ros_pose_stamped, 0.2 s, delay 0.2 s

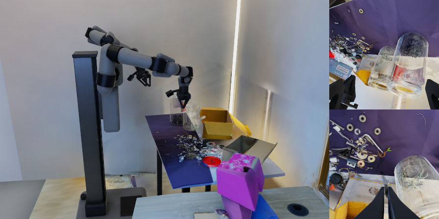R 420 30 185, -1 0 -100, -6 100 0, 4. L 219 261 269, 35 -40 -85, 33 90 -28, 89. Camera 72 -1744 826, 12 93 -34, 99 -13 0
right_pose: {position: {x: 0.4201, y: 0.0301, z: 0.1852}, orientation: {x: 0.032, y: -0.999, z: -0.001, w: 0.003}}
right_gripper: {position: 0.0040}
left_pose: {position: {x: 0.2188, y: 0.2614, z: 0.2693}, orientation: {x: 0.132, y: 0.952, z: -0.179, w: 0.211}}
left_gripper: {position: 0.0891}

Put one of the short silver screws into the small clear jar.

right_pose: {position: {x: 0.4817, y: 0.1011, z: 0.2185}, orientation: {x: -0.115, y: -0.993, z: 0.001, w: 0.000}}
right_gripper: {position: 0.0000}
left_pose: {position: {x: 0.2188, y: 0.2614, z: 0.2692}, orientation: {x: 0.132, y: 0.952, z: -0.178, w: 0.211}}
